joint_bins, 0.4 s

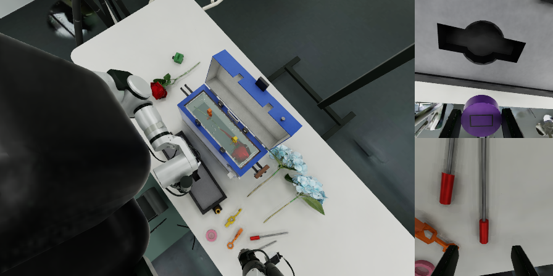R joints -1 -74 30 -92 -66 44 -63, 151 -465 54, -3 0 -100, -22 -98 0, 61. L joints -54 13 -77 -96 43 85 -15, 102 -60 85, -19 -7 -98, 20 -98 3, 45. Camera 202 -124 894, 12 18 -98, 82 -58 0

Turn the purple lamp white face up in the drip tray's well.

128 128 128 128 128 128 128 181 174 137 190 125 200 122 129 100
